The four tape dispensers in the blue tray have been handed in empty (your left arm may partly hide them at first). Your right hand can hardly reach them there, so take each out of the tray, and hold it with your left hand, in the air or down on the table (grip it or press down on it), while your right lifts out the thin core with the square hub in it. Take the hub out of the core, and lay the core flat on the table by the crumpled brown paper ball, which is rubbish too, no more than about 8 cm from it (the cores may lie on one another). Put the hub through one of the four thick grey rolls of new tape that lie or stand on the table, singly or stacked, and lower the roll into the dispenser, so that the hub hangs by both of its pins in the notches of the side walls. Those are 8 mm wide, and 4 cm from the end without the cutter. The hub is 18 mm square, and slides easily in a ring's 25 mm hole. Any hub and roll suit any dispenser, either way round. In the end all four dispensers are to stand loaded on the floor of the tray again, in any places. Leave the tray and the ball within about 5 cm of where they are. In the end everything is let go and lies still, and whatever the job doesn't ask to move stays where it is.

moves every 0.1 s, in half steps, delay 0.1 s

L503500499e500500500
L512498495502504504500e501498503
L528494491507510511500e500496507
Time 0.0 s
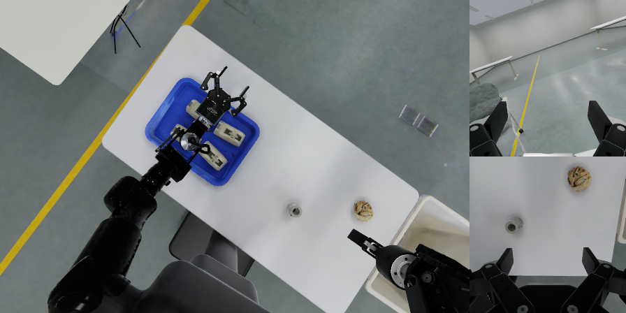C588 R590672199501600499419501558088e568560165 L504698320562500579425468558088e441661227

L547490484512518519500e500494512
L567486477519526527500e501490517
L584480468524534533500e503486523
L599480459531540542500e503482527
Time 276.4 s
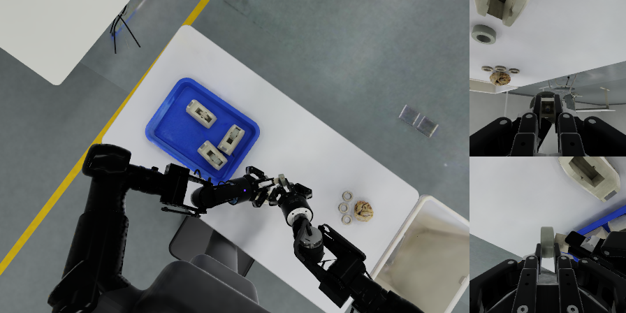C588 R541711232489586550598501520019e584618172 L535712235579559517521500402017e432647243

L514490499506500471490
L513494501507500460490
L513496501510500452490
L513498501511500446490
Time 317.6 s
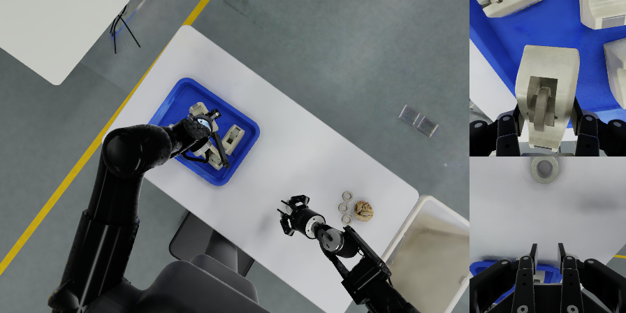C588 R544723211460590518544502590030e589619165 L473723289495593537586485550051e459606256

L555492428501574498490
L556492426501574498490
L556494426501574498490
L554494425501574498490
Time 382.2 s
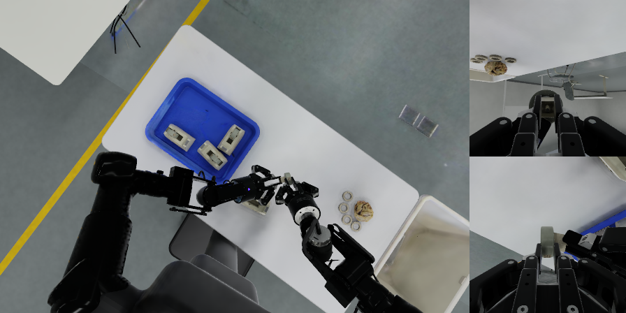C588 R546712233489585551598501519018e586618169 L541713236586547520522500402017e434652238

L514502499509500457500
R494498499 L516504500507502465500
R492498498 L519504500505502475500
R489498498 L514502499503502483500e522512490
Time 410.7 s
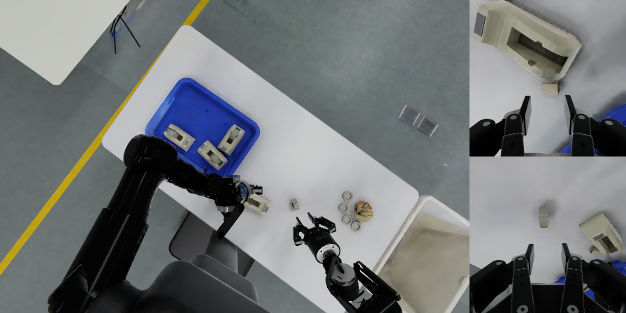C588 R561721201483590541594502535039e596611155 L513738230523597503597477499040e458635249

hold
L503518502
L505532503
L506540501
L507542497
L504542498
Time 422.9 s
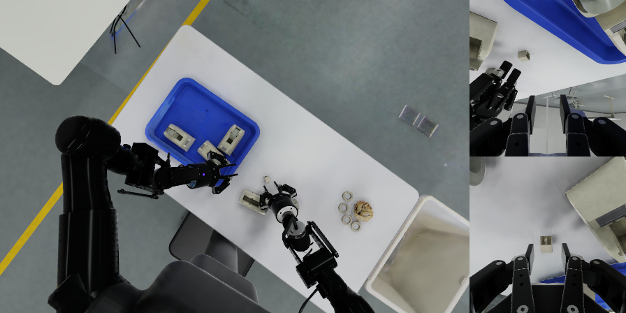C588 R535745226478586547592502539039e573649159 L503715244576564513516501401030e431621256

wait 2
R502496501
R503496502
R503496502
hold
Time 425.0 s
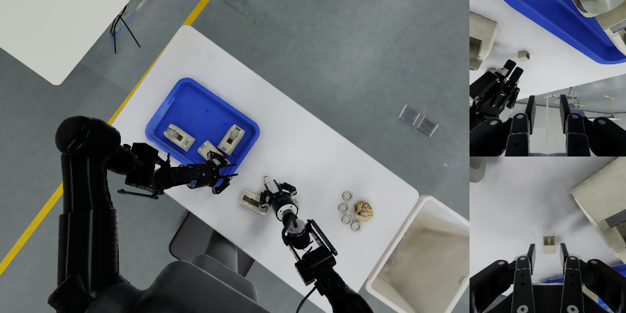C588 R536746228479585547592501539035e571649160 L503715244576564513516501401030e431621256

R490526508
R491524507
R491518504
R492512502
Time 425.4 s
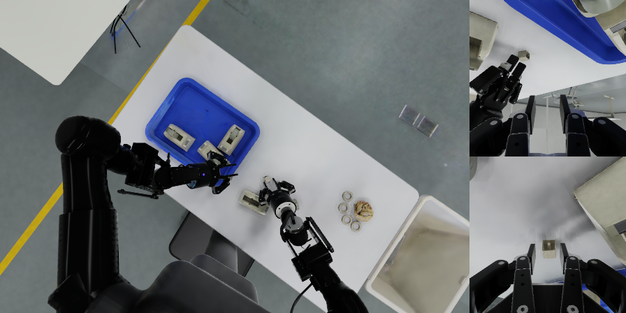C588 R535749229479585547592501539035e568650161 L503715244576564513516501401030e431621256

R493508500
R494506499
R495504497499500502495
R495504497499500502495
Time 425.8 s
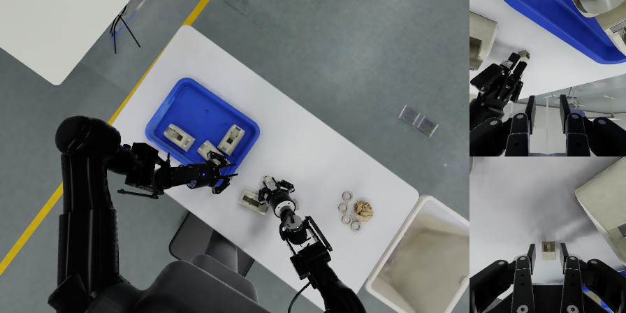C588 R535750230479585547592501539034e567651162 L503715244576564513516501401030e431621256

R497502498499500502490
R497502498500500500490
R498500499500500500490
R498500499500500500490
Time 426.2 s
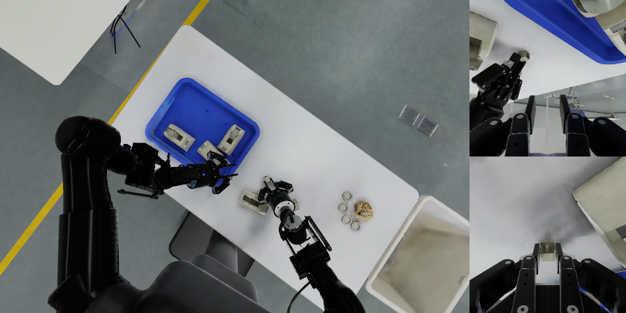C588 R534750229478585547592502539022e567651162 L503715244576564513516501401030e431621256

R500500500500500500490
R500500500500500500492
R500500500500500500492
R502500501500500500495
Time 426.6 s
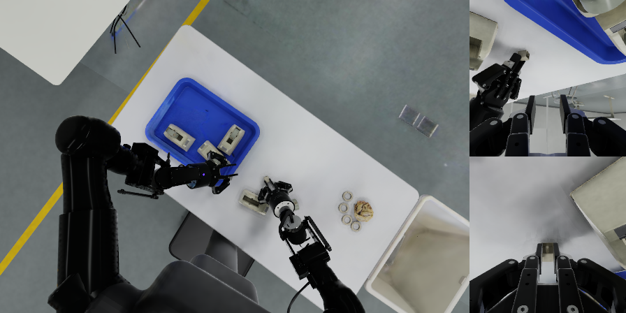C588 R534750229478585547592502539017e567651162 L503715244576564513516501401030e431621256

R502500501500500500505
R502490501
R502480501
R500470500
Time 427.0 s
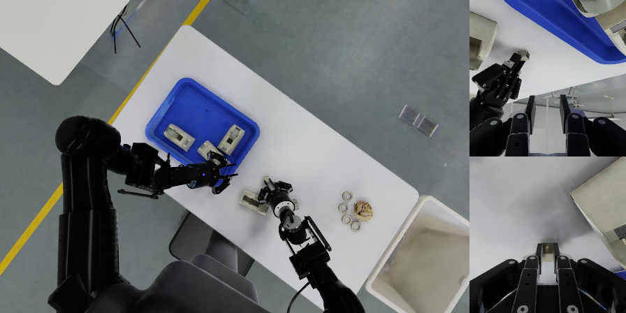C588 R534750229478585547592502539017e567651162 L503715244576564513516501401030e431621256

R506462501
R507456504
R507454504
R506452506
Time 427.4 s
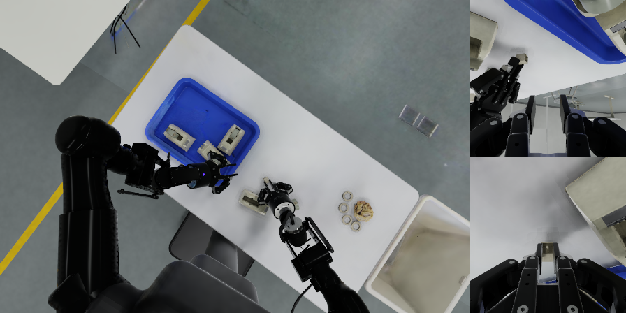C588 R534746229478586547592502539017e570650161 L503715244576564513516501401030e431621256

R506452506
R504450505
R504450505
R505460503
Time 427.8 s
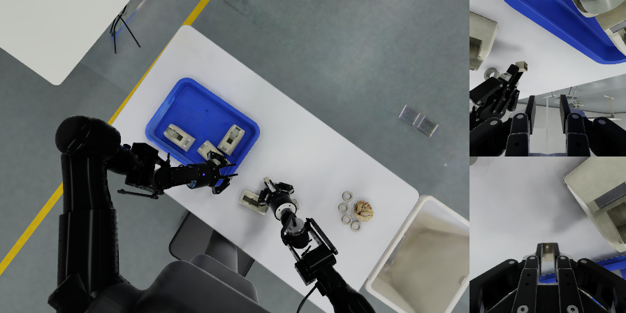C588 R534742229478586547592502539017e572648160 L503715244576564513516501401030e431621256

R507470504
R507480504
R506486506
R506490506
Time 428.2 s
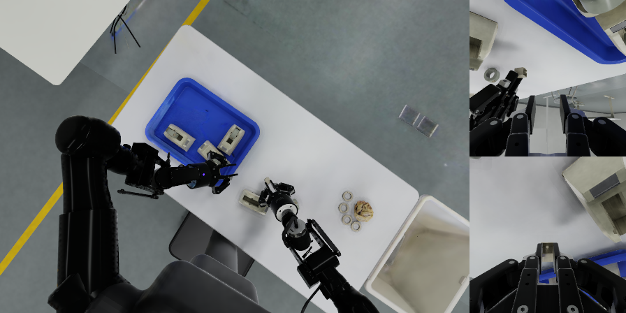C588 R534739228478586547592502539017e574647160 L503715244576564513516501401030e431621256

R506492506
R504494505
R502496504
hold
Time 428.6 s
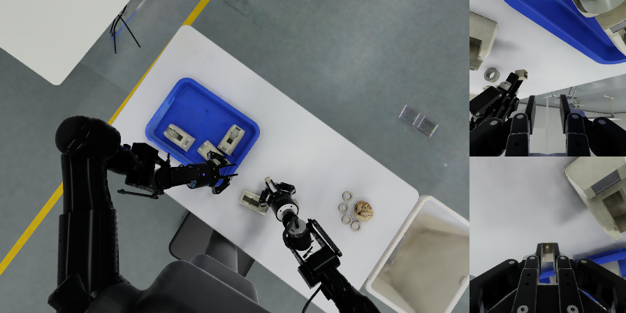C588 R534738229478586547592502539017e575646160 L503715244576564513516501401030e431621256

hold
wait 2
L508498495499502497500e498504499
L523492481497508489500e491516495
L546484462494514478500e484534488
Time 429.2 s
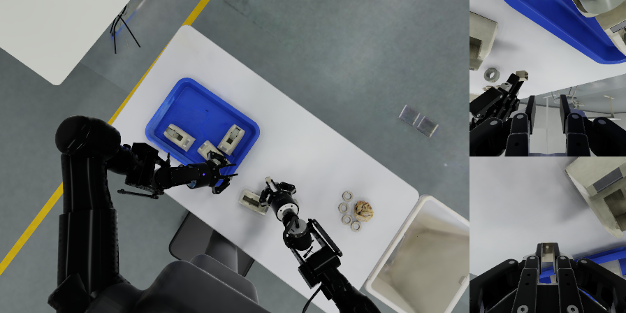C588 R534737229478585547592502539017e575646160 L503715244576564513516501401030e431622256

L567474442493522465500e472554476
L580464429492526455500e461572468
L578458423493530449500e452584455
L566458428496530449500e443590443
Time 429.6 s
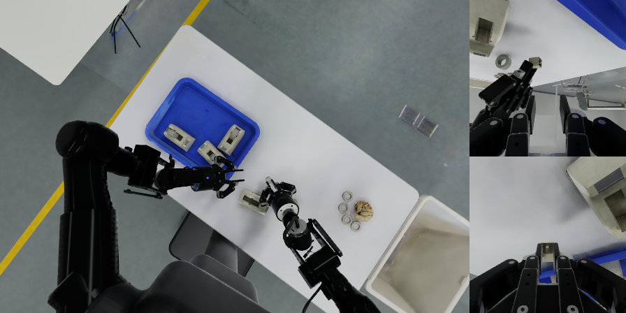C588 R534738229478586547592502539017e575646160 L510712238584555505508497400030e428627253

L547466437501530452500e437590434
L525476450506526459500e435586429
L504490463509522466500e438576428
L489502472510518476500e445562432
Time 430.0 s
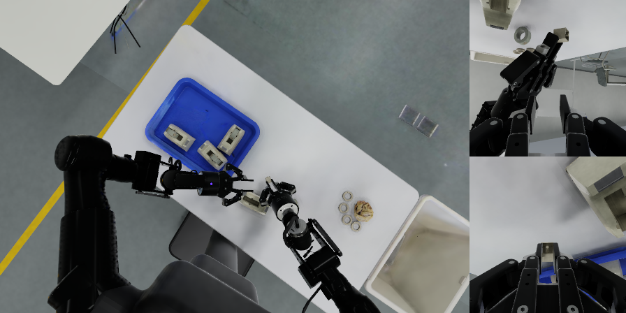C588 R534738229478585547592502539017e575646160 L517707230593535493494496400030e421637246

L482508483509514485500e456548446
L482510487506510490500e470532461
L486508492506506494500
L489506496
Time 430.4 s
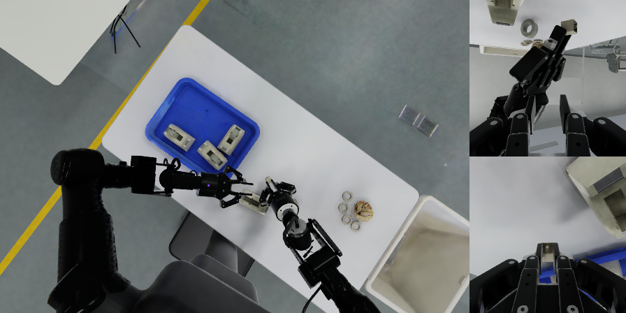C588 R534738229478585547592502539017e575646160 L516707228595530490489499401030e417642241

L493504496
L495504497
L497502498
hold
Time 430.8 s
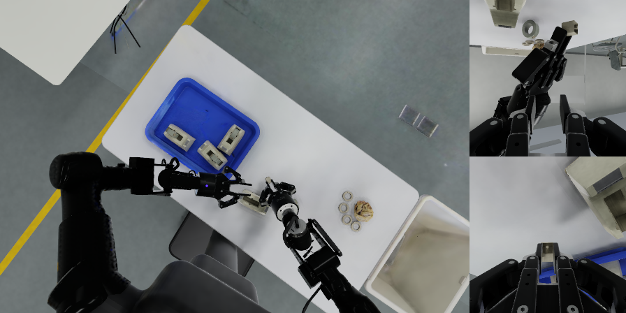C588 R534738229478585547592502539017e575646160 L515708227595529489488501401030e416643239

hold
R496496502502496501500e501496505
R480488509505488503500e502486515
R461476519508474507500e506470534
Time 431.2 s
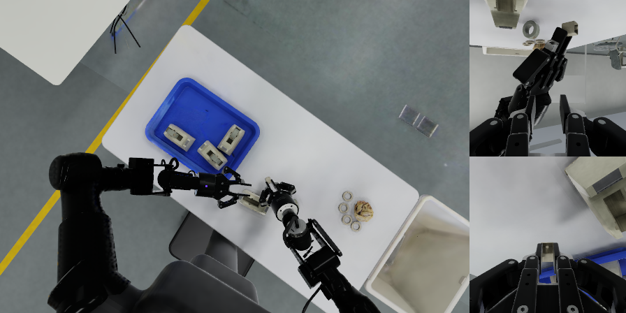C588 R534738229478585547592502540017e575645161 L514708227595529489488501401030e415644239

R441458528513460510500e508450553
R425444528515444514500e506428571
R425434521518430513500e504408586
R434426505516416512500e500386593
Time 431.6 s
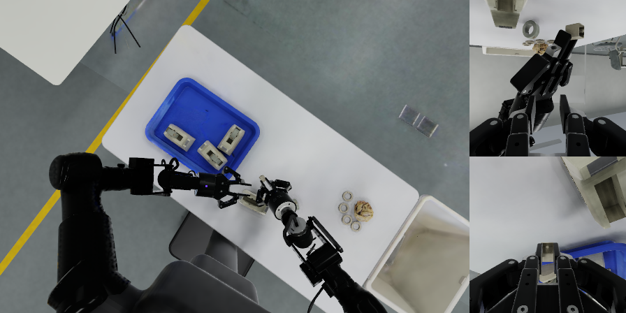C588 R528734231468582547585504552017e575641165 L514708227595529489488501401030e416644239

R458422489512408507500e494368596
R489418472509402501500e486354594
R525416461504400493500e478346587
R561412452499404486500e471344576
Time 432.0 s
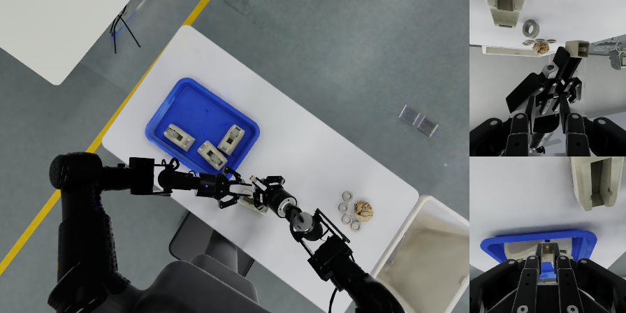C588 R521725231448578534558503581017e575626177 L515708227595529489488501401030e416643239

R588412450496410479500e467350564
R605412453494420478500e466362550
R605420460494434478500e466382538
R592434471495450481500e471408525
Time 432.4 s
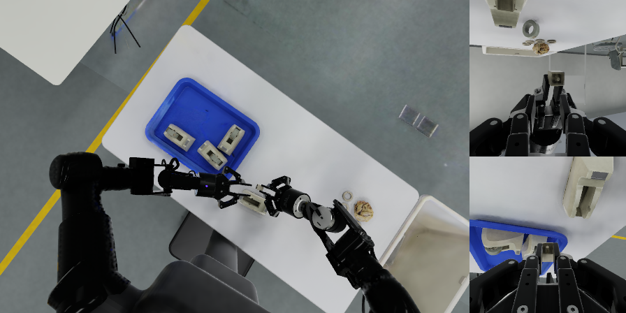C588 R528717226444581517531502595017e573613183 L515708227595529489488501401030e416643239

R569450483498466485500e479434516
R547464491499478490500
R529476499500486493500
R520482502500492496500
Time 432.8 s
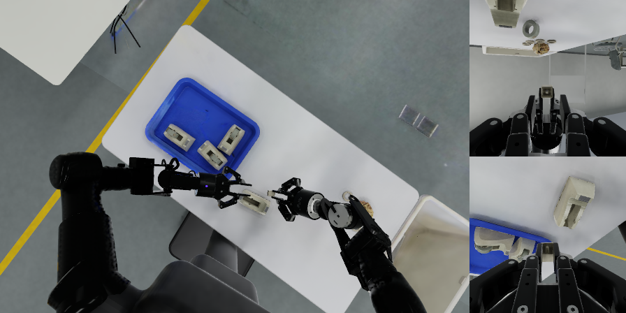C588 R537712223447584507516502599017e570604186 L515708227595529489488501401030e416643239

R511488504
R509490505
R506492506
R501496505
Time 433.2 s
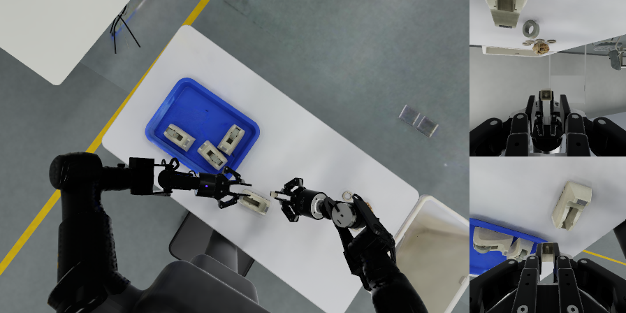C588 R539710223448585505513502599017e570603186 L515708227595529489488501401030e416643239

R500498504
hold
hold
R497502501
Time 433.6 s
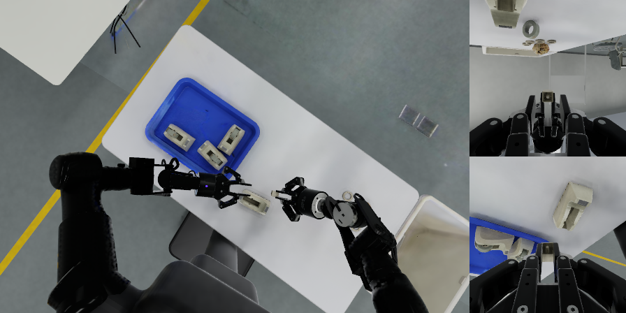C588 R539709224448585505513502599017e569602186 L515708227595529489488501401030e416643239

R497502501
R497502501
hold
R499504497
R499504497
R499504497
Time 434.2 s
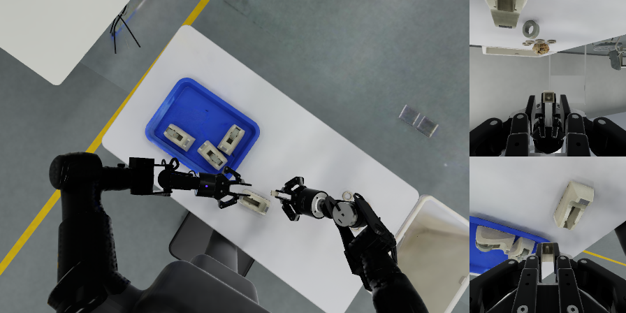C588 R539709224448585506513502599017e569602186 L515708227595529489488501401030e416643239

hold
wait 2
L517500499
L533500496
L545500494
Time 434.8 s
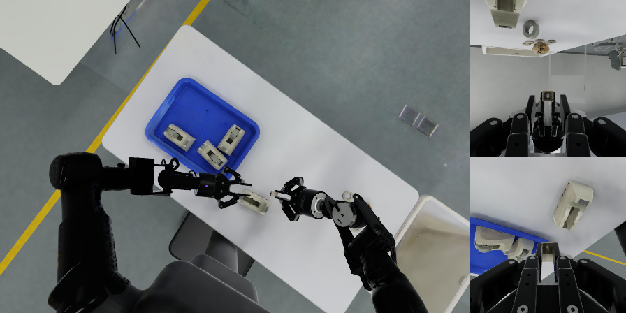C588 R539710224448585505513502599017e570603186 L515708227595529489488501401030e416644239

L552500494
L551498496
L541498497
L537498496
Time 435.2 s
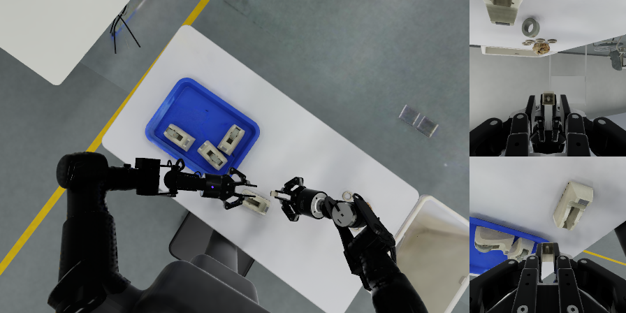C588 R539710224448585505513502599017e570603186 L519708226595529489488500401030e419645240

L534498497
L532498498
L532498498
L529498499
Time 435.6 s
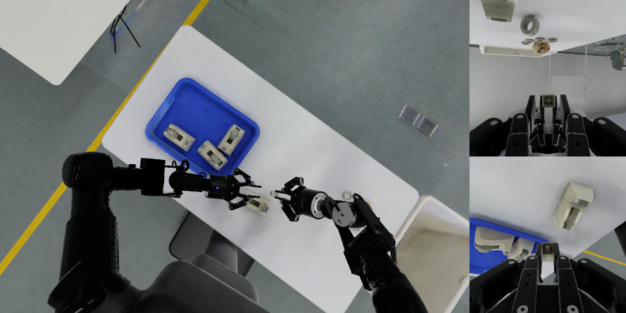C588 R539710224448585505513502599017e570603186 L523708226595529489488500401030e421646240

L529498499
L523498500
L519498500
L513498501
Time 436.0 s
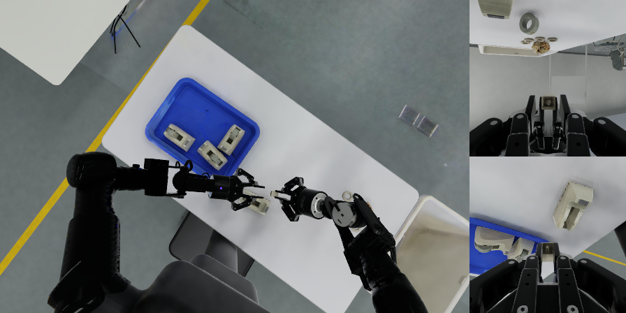C588 R539710224448585505513502599017e570603186 L525708226595529489488500401030e423647240

L509498501
L506498501
L506498501
L506498501
hold
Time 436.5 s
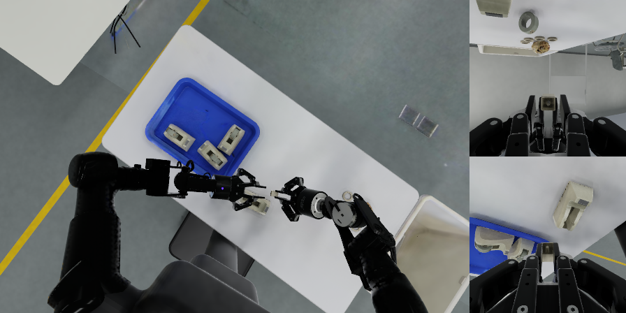C588 R539710224448585505513502599017e570603186 L527708226595529489488501401030e423647240

hold
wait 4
L505502499
L513502498
L518502497
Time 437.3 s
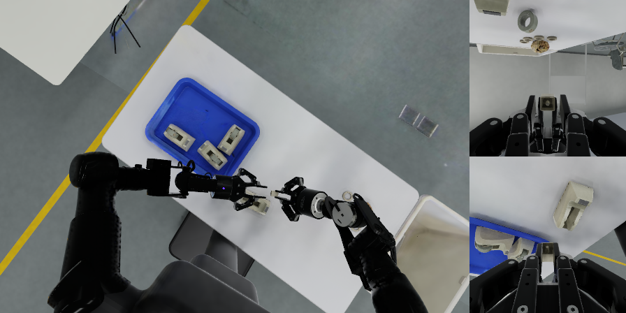C588 R539710224448585505513502599017e570603186 L527708226595529489488501401030e424648240

L523502497
L518500497
L520500498
L520500498
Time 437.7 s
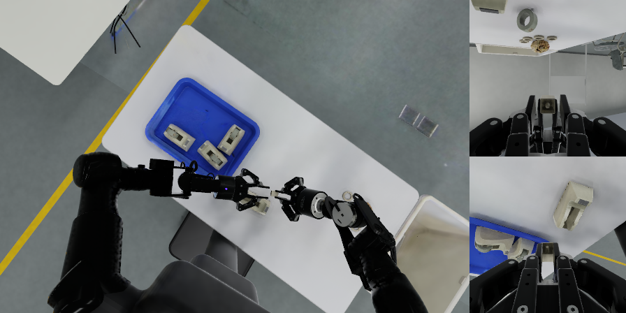C588 R539710224448585505513502599017e570603186 L529708225595529489488501401030e425648240

L521500496
L515500498500500500495
L513500498500500500495
L507500500500500500493
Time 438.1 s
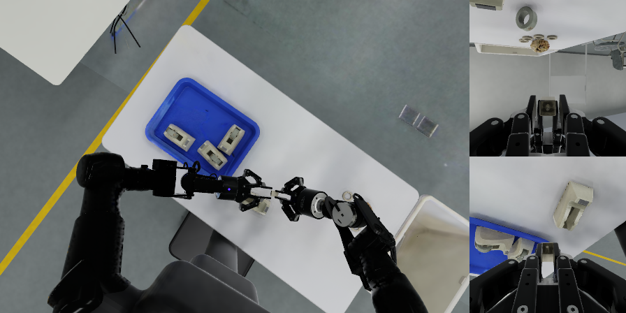C588 R539710224448585505513502599017e570603186 L532708225595529489488501401027e427649240

L504500500500500500493
L503500499500500500493
L503500499500500500493
L501500498500500500493
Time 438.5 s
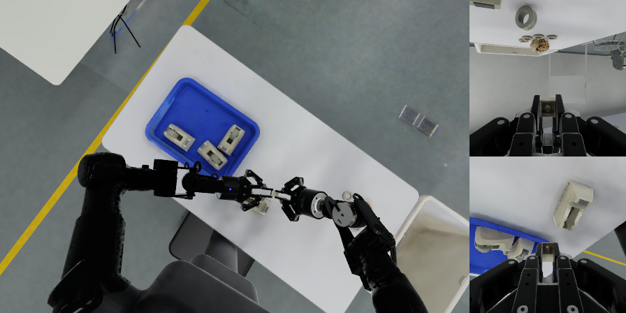C588 R539710224448585505513502599017e570603186 L532708225595529489488501401018e427649240

L500500500500500500493
L500500500500500500493
L500500500500500500495
L500500500500500500495
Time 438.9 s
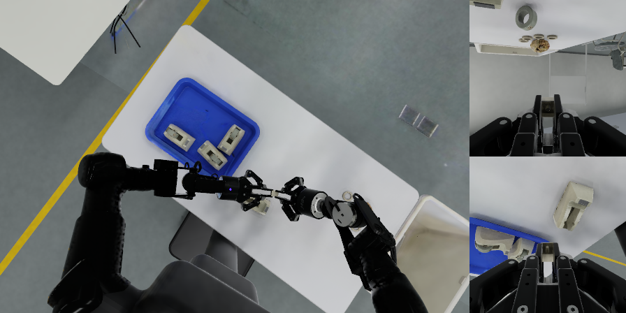C588 R539710224448585505513502599017e570603186 L532708225595529489488501401017e427649240

L500500500500500500507
hold
hold
hold
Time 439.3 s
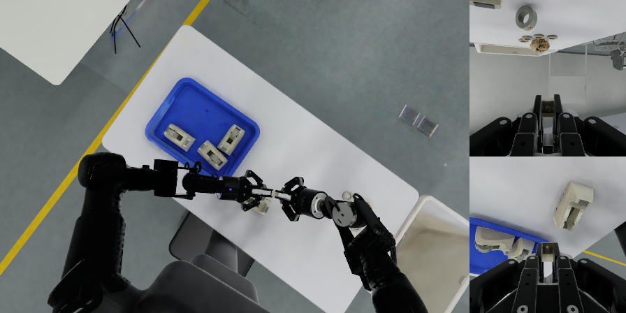C588 R539710224448585505513502599017e570603186 L532708225595529489488501401017e427649240

R500500500500500500520
R500500500500500500520
R500500500500500500514
hold
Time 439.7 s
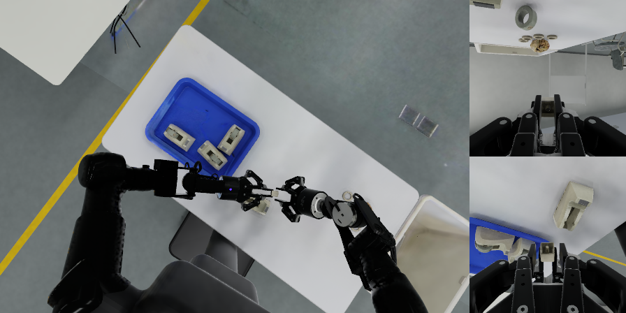C588 R539710224448585505513502599036e570602186 L532708225595529489488501401017e428649240

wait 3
R508494498
R515490498
R523486497
R528484496
R533484496
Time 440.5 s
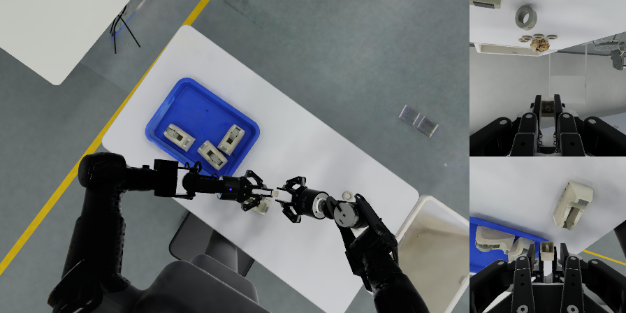C588 R540709224448585505513502599036e570602186 L532708225595529489488501401017e428649240

R534482494
R528486496
R523490497e516494489
R515494498e515498490
